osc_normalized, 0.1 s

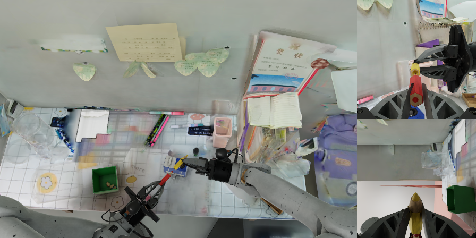R 372 -25 190, 21 98 0, -1 0 -100, 15. L 295 41 192, 76 -65 -1, -65 -76 -2, 14. Camera 66 -32 1227, 41 2 -91, 4 -100 -1

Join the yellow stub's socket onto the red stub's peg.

[0.000, 0.000, 0.000, 0.000, 0.000, 0.000, 1.00, 0.006, -0.001, -0.001, 0.000, 0.000, 0.000, 1.00]
